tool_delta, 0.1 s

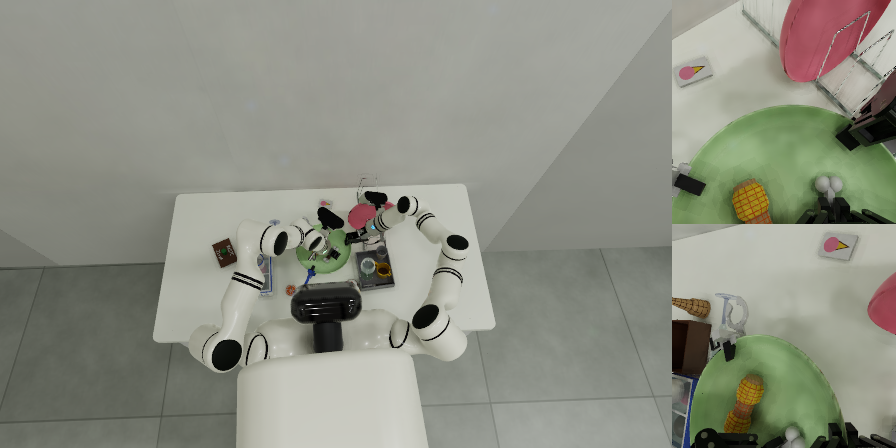R 30 1324 614, -57 82 2, 81 55 22, 5. L -30 1321 575, 19 95 26, 80 0 -60, 8. Camera 1438, -1 89 46, 100 1 0

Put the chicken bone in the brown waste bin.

R500500500500500500495 L502500492500500500492
